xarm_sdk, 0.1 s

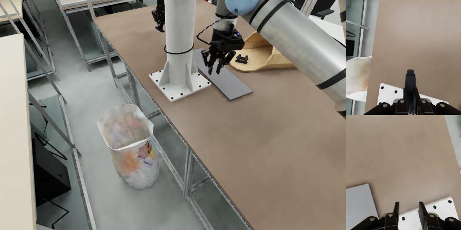R -7 -241 202, -7 -1 -100, -93 36 7, 33. L -5 230 216, -25 2 -97, 96 16 -25, 12. Camera -474 -682 634, 34 57 -75, 85 -52 -2
right.set_servo_cartesian([-7.0, -240.6, 201.5, 176.2, -1.8, -110.9])
right.set_gripper_position(323)
left.set_servo_cartesian([-4.7, 229.9, 216.3, -165.7, -3.1, 98.4])
left.set_gripper_position(112)

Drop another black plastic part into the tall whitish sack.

right.set_servo_cartesian([-7.0, -240.6, 201.4, 176.3, -1.7, -110.9])
right.set_gripper_position(318)
left.set_servo_cartesian([-86.7, 158.4, 137.8, -166.7, -3.0, 105.0])
left.set_gripper_position(0)
